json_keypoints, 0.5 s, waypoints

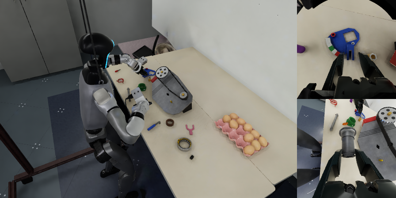R 212 -31 88, 26 78 -57, 93 -5 36, 30. L 353 296 33, 65 19 -74, 30 -95 1, 36. Camera -68 -805 863, 28 68 -67, 93 -38 0
{"right": {"points": [180.2, -124.3, 156.9, 188.2, -29.9, 79.1, 235.2, -32.5, 97.0]}, "left": {"points": [275.4, 273.3, 121.5, 361.2, 269.6, 33.1, 344.4, 323.2, 32.4]}}

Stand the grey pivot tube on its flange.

{"right": {"points": [215.0, -119.2, 190.8, 234.4, -37.5, 104.5, 247.1, -29.2, 117.5]}, "left": {"points": [277.4, 275.3, 126.0, 364.6, 274.0, 39.1, 347.1, 327.1, 38.7]}}
